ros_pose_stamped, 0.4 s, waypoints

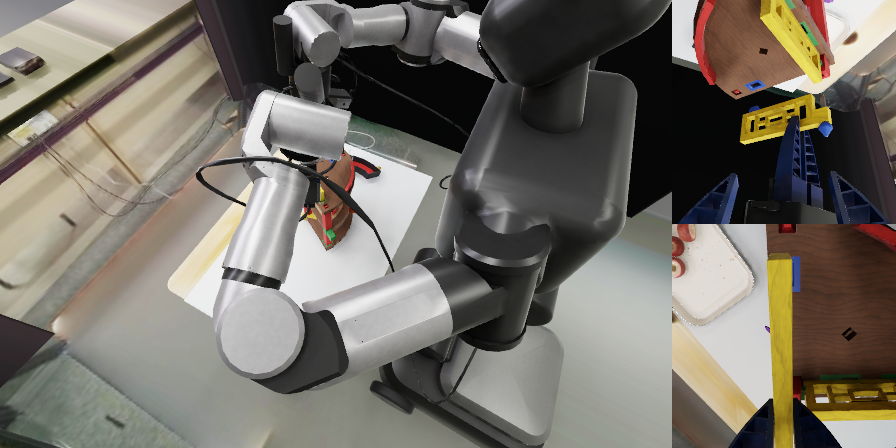R 448 -59 313, 4 2 -100, -85 52 -2, 10. L 380 28 406, 30 -52 -80, 86 50 0, 54. Camera 104 436 910, 24 -45 -86, -88 -47 0
right_pose: {position: {x: 0.4482, y: -0.0587, z: 0.3127}, orientation: {x: -0.487, y: 0.873, z: 0.001, w: 0.021}}
right_gripper: {position: 0.0099}
left_pose: {position: {x: 0.3799, y: 0.0277, z: 0.4065}, orientation: {x: 0.473, y: 0.822, z: -0.160, w: 0.274}}
left_gripper: {position: 0.0542}

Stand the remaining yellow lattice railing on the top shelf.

right_pose: {position: {x: 0.4446, y: -0.0541, z: 0.3027}, orientation: {x: -0.487, y: 0.873, z: 0.002, w: 0.018}}
right_gripper: {position: 0.0000}
left_pose: {position: {x: 0.3793, y: 0.0274, z: 0.4060}, orientation: {x: 0.473, y: 0.822, z: -0.160, w: 0.273}}
left_gripper: {position: 0.0548}
